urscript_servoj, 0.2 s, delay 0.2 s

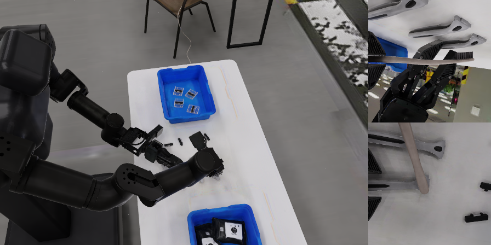R joints -64 -13 86 -41 -1 1 48, 584 -52 20, 17 34 -92, 92 27 27, 29. L joints -3 17 -40 -85 114 2 -10, 455 -52 70, 77 -62 -14, 25 8 97, 10. Camera 377 -625 1163, 9 59 -81, 99 -16 0
servoj([-1.1251, -0.2355, 1.5071, -0.7091, -0.0157, 0.0220, 0.8330]) # right
rq_move(183) # right
servoj([-0.0447, 0.2934, -0.7031, -1.4797, 1.9879, 0.0392, -0.1723]) # left
rq_move(230) # left

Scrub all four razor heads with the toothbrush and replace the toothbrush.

servoj([-1.1253, -0.2503, 1.5095, -0.7536, -0.0151, 0.0608, 0.8310]) # right
rq_move(255) # right
servoj([-0.0472, 0.2914, -0.7058, -1.4687, 1.9871, 0.0411, -0.1802]) # left
rq_move(255) # left
